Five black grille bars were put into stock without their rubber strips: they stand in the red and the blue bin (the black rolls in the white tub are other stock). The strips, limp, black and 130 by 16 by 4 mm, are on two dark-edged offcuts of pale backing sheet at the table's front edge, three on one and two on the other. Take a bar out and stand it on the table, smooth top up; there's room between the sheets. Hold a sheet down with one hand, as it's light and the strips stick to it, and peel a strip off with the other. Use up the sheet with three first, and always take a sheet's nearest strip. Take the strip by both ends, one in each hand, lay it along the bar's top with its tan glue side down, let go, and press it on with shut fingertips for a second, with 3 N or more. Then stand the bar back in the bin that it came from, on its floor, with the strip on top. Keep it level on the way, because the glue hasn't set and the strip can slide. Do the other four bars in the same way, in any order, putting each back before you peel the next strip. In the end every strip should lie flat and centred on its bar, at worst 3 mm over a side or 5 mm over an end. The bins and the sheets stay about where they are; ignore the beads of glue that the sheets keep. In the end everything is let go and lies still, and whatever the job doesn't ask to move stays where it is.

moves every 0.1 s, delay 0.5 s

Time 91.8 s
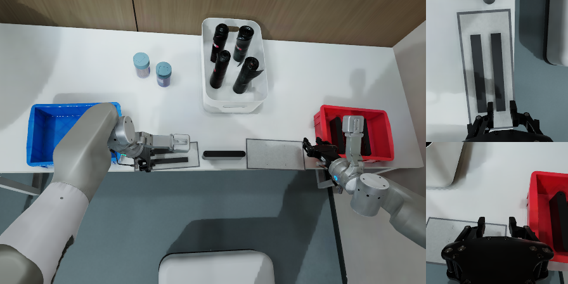C571 R600696318491569572401499488036e663620222 L482712301526596503511500401024e449609232

R442507486504495501500
R442507486504495501500
R442507487505495501500
R442508487505495501500
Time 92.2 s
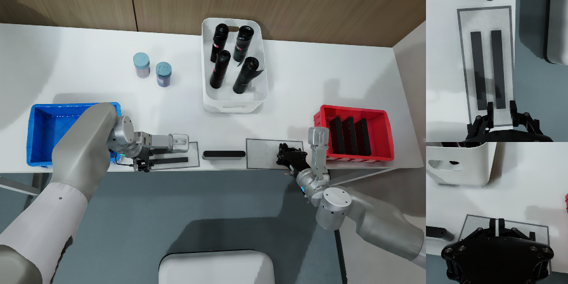C571 R577698313485563576402498482002e653628228 L482712301526597503511500401024e449609232

R442508486504495501500
R443507487504495501500
R443507487505496501500
R444507487505496501500
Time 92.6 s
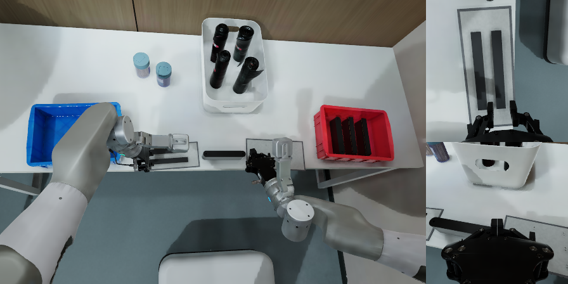C571 R550700309478556580403499474000e637636234 L482712301526597503511500401024e449609232

R455514490503496500500
R468520496502497500500
R486523501
R495523503
